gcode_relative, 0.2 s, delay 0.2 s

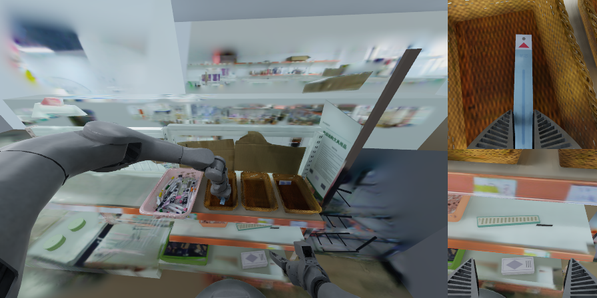R 300 -245 -35, 64 0 -77, 1 -100 0, 119. L 553 26 25, 29 -8 -95, -25 -97 1, 24. Base. Camera 54 24 676, 85 -1 -52, -2 -100 -1

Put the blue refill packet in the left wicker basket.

T2 G91 G1 X0.4 Y0.7 Z-0.9 A0.0 B-0.1 C-0.1 S19.2
